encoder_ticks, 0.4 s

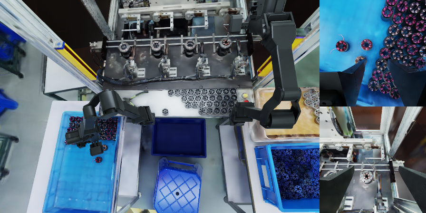R joints 0 69 73 -44 -1 0, 349 -219 416, 76 2 -64, 2 -100 -1, 86. L joints 110 101 41 -11 0 1, -108 523 96, -11 30 -95, 95 33 0, 44. Camera -187 64 1022, 28 11 -95, 3 -99 -11
2053,2834,2881,1545,2040,2045,86,3300,3200,2512,1922,2048,2058,44

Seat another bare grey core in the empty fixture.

2053,2834,2881,1545,2040,2045,86,3072,3011,2559,1707,2047,2081,45
